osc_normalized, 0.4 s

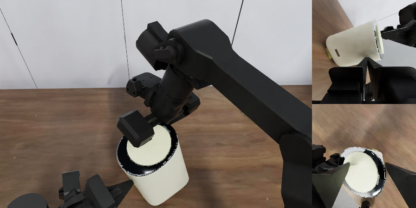R 306 -63 204, 13 28 -95, 58 -80 -16, 86. L 219 1 149, 51 -85 -12, -20 -25 95, 0. Camera -14 -19 599, 71 -12 -69, -16 -99 0

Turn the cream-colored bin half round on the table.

[-0.028, -0.057, 0.004, -0.020, 0.092, -0.487, -1.00, 0.182, 0.104, 0.004, -0.052, 0.054, 0.170, 1.00]
